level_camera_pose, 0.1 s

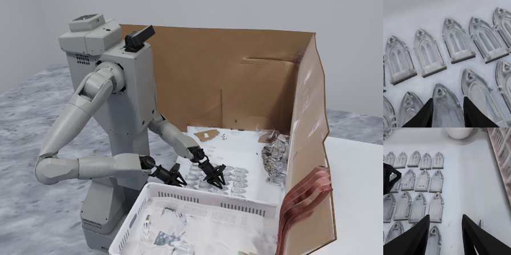R -39 1181 1215, 84 50 -18, -26 9 -96, 37. L 161 1279 1326, 64 69 -34, -54 9 -84, 32. Camera 1306, 0 56 83, 100 0 0
R490795554584550482474509404037 L540820582564569466446509416032

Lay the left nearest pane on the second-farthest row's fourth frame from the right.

L540817581564569466446509417033
